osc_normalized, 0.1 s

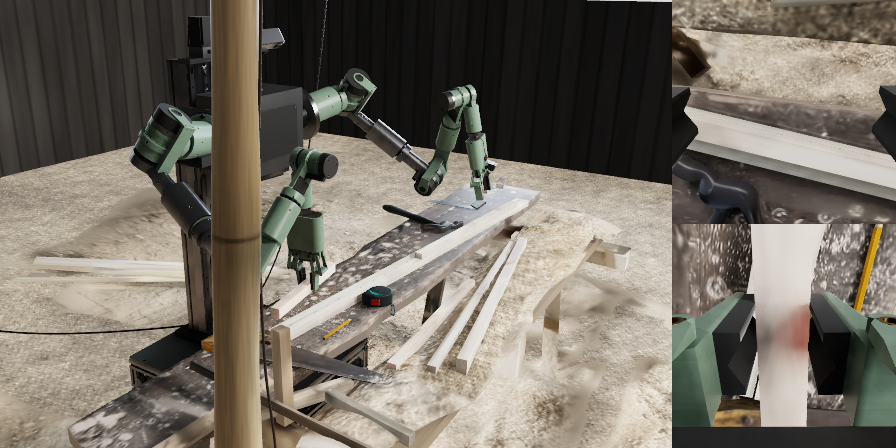R 298 -214 112, -2 10 -99, 99 14 0, 23. L 462 528 175, 19 10 -98, 13 -99 -8, 75. Camera 1229 -1488 845, -52 78 -34, 83 55 0

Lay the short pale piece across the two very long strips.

[-0.001, 0.002, -0.007, 0.000, -0.004, 0.075, 1.00, 0.000, 0.000, 0.000, 0.000, 0.000, 0.000, -1.00]
